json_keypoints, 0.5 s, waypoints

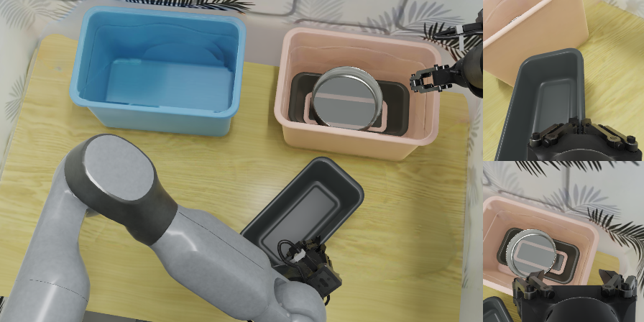R 656 -288 280, 32 12 -94, 35 -94 0, 88. L 380 -140 90, 61 -17 -78, -56 -79 -26, 5. Camera 164 -23 1226, 29 5 -96, 16 -99 0
{"right": {"points": [617.0, -302.7, 393.1, 636.5, -237.5, 280.5, 674.7, -338.5, 280.4]}, "left": {"points": [307.7, -120.0, 182.8, 373.5, -150.2, 86.3, 387.3, -130.7, 92.8]}}

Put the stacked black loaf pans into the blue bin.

{"right": {"points": [617.0, -302.7, 393.6, 636.3, -236.8, 281.0, 675.0, -339.0, 280.9]}, "left": {"points": [310.7, -119.8, 200.5, 379.6, -148.0, 105.9, 390.6, -132.2, 111.3]}}
